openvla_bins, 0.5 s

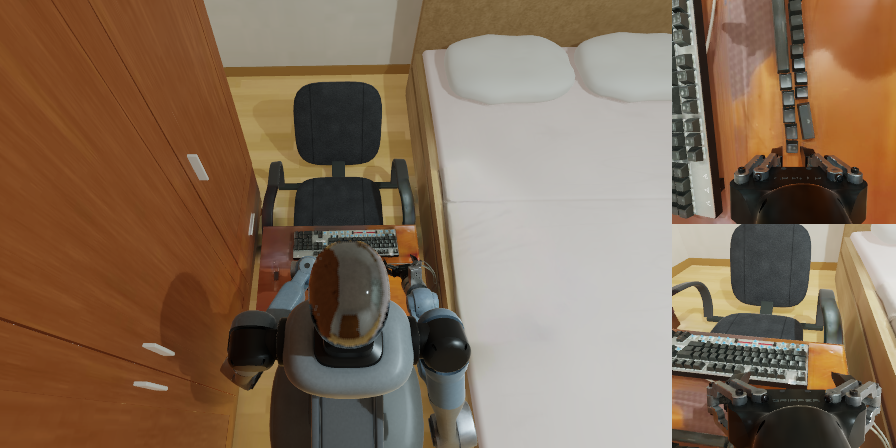R 234 125 1494, -13 -42 90, 99 -14 8, 104. L -84 242 1566, 2 30 95, -4 95 -30, 24. Camera 1526, -1 -46 -89

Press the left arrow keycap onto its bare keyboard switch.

128 128 128 128 128 128 255 128 130 133 128 128 128 61
